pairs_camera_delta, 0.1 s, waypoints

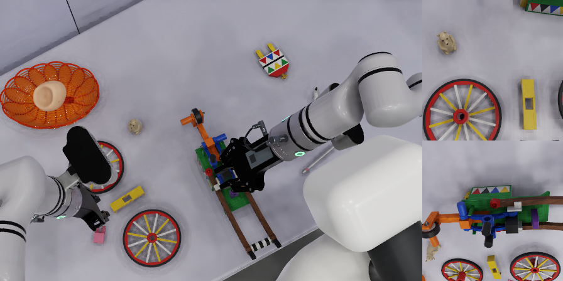R 21 59 1075, -60 39 70, 34 91 -23, 20. L -197 118 1171, 21 19 96, 55 79 -27, 26. Camera 1205, 0 -33 -94

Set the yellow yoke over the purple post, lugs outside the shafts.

R: position x=+0 y=+0 z=+0 rotation rx=-0.1 ry=-0.3 rz=+0.0 grip=+1 | L: position x=+1 y=+1 z=+3 rotation rx=+0.1 ry=+0.3 rz=-0.3 grip=-1
